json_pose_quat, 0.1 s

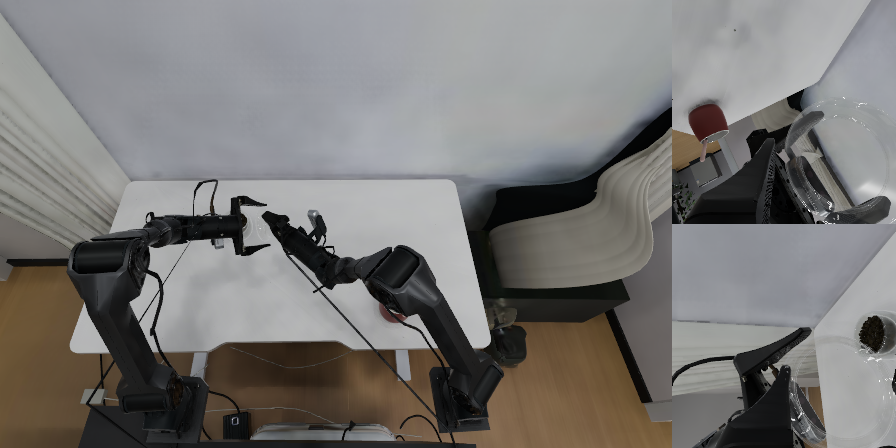R 411 118 239, 70 70 -15, -3 -18 -98, 74. L 411 144 236, 34 -79 -51, 88 8 47, 98. Camera -88 -26 1059, 52 -2 -86, -3 -100 1
{"right": {"position": [0.411, 0.118, 0.239], "rotation": [0.588, -0.714, 0.252, -0.283], "gripper": 0.074}, "left": {"position": [0.411, 0.144, 0.236], "rotation": [0.475, 0.662, 0.562, -0.145], "gripper": 0.098}}

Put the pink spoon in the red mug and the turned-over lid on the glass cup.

{"right": {"gripper": 0.068}, "left": {"gripper": 0.093}}
